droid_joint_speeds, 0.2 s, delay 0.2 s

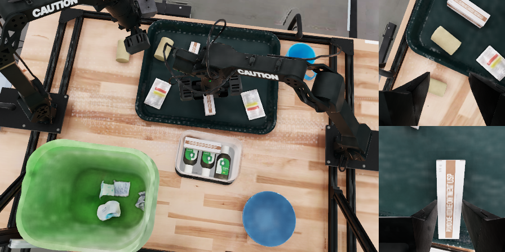R joints -14 132 108 -66 -1 62, 112 -33 51, 0 0 -100, 23 -97 0, 30. L joints 44 98 82 -61 4 20, 240 188 162, 12 -20 -97, -92 -39 -3, 48. Camera -222 -1 953, 25 2 -97, 12 -99 1

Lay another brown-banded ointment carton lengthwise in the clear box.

[-0.06, -0.66, -0.61, -0.08, -0.12, -0.60, 0.67, 0.00, 0.00, 0.00, 0.00, 0.00, 0.00, 0.40]
